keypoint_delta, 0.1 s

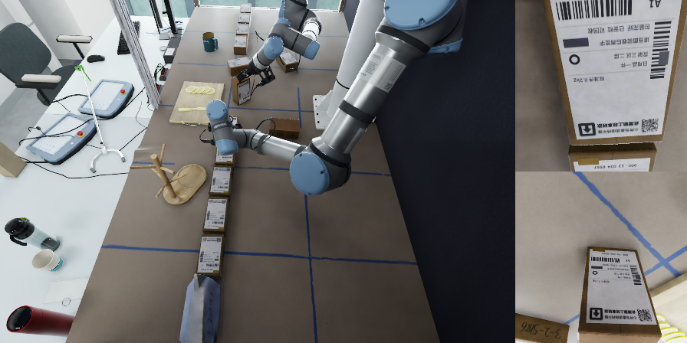R -50 832 1165, -42 79 46, -74 0 -67, 88. L -132 922 864, 2 88 48, -100 0 4, 87. Camera 1003, 1 82 57, 100 -1 0

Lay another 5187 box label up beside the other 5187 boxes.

R506504491494491509494492509 L500500500495500500504500500
